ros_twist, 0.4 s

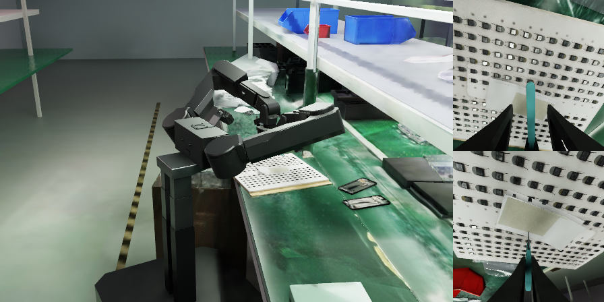R 473 -6 95, -3 33 -94, -100 -8 0, 7. L 466 64 103, 0 0 -100, 100 6 0, 39. Base. Camera -603 -1524 776, 45 83 -34, 88 -48 0

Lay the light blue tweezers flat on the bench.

right_twist: {linear: {x: -0.020, y: -0.092, z: -0.003}, angular: {x: 0.04, y: 0.00, z: 0.08}}
right_gripper: {position: 0.000}
left_twist: {linear: {x: 0.028, y: 0.047, z: 0.033}, angular: {x: 0.00, y: 0.05, z: -0.01}}
left_gripper: {position: 0.040}
cmd_vel: {linear: {x: 0.000, y: 0.000}, angular: {z: 0.000}}
